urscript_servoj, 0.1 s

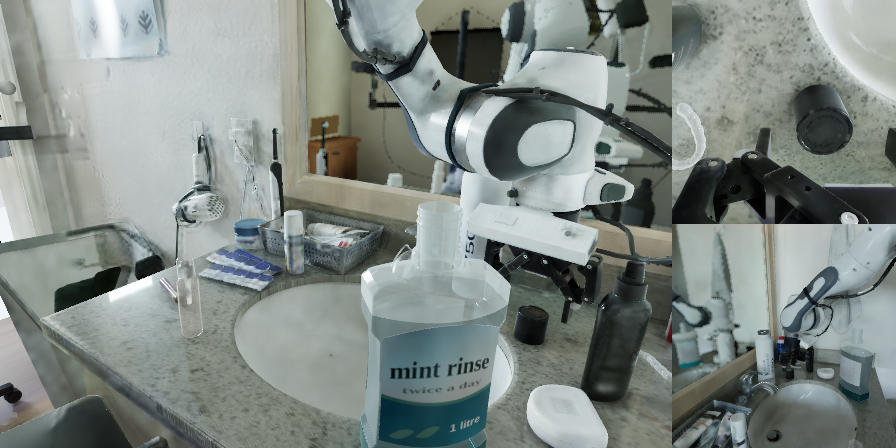R joints -8 30 -6 -104 9 141 -24, 668 -157 46, 14 2 -99, -3 100 2, 84. Camera 85 -356 363, 65 68 -33, 72 -69 0
servoj([-0.1429, 0.5149, -0.1125, -1.8120, 0.1632, 2.4575, -0.4109])
rq_move(11)

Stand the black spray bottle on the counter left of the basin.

servoj([-0.1189, 0.4166, -0.1452, -1.7660, 0.1143, 2.3190, -0.3037])
rq_move(0)
